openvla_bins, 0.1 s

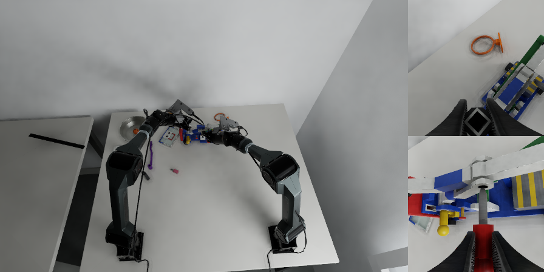R 27 9 1115, -42 0 91, 87 29 40, 18. L -79 -77 1119, 54 -9 84, 71 57 -40, 20. Camera 1029, -1 -57 -82

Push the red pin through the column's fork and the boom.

128 127 128 128 128 128 0 128 128 128 128 128 128 0
